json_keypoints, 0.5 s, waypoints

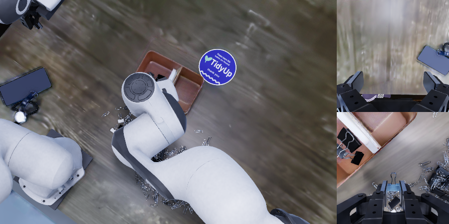R 276 150 129, 1 0 -100, -57 -82 0, 17. L 325 488 327, -2 2 -100, -100 -1 2, 85. Camera 156 -9 1252, 14 10 -99, 57 -82 0
{"right": {"points": [275.6, 150.8, 249.4, 286.9, 165.8, 129.4, 265.9, 135.2, 129.4]}, "left": {"points": [326.8, 485.2, 447.0, 272.4, 487.0, 327.9, 377.4, 488.5, 326.3]}}

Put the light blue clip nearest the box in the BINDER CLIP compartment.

{"right": {"points": [395.0, 191.0, 261.9, 395.1, 201.0, 141.9, 393.2, 180.9, 142.0]}, "left": {"points": [326.9, 485.2, 447.1, 272.5, 486.9, 327.9, 377.4, 488.4, 326.3]}}
